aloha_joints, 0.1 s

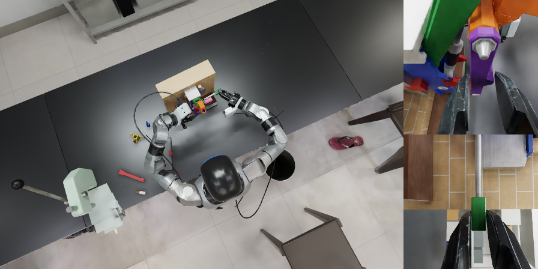R joints -26 -64 21 12 -26 -30 -8, 382 -181 152, 82 57 -2, 2 0 100, 13. L joints -79 42 -31 4 -39 54 -61, 325 -26 198, 8 -87 -50, -100 -8 -2, 23. Camera 17 69 1189, 20 -8 -98, -41 -91 -1
[-1.371, 0.726, -0.549, 0.075, -0.678, 0.947, -1.073, 0.28, -0.449, -1.109, 0.372, 0.212, -0.448, -0.518, -0.138, 0.16]

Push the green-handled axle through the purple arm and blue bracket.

[-1.340, 0.751, -0.545, -0.010, -0.660, 0.928, -1.020, 0.20, -0.443, -1.108, 0.367, 0.199, -0.443, -0.501, -0.138, 0.00]
